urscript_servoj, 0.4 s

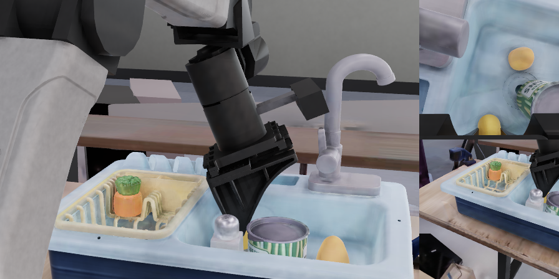R joints -9 121 104 -65 21 65, 412 -89 59, 6 -37 -93, -97 -25 3, 27. Camera -256 -242 356, 93 26 -28, 27 -96 0
servoj([-0.1578, 2.1144, 1.8069, -1.1385, 0.3610, 1.1294])
rq_move(161)

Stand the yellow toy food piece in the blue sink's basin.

servoj([-0.1647, 2.1106, 1.8060, -1.1206, 0.3436, 1.1088])
rq_move(255)
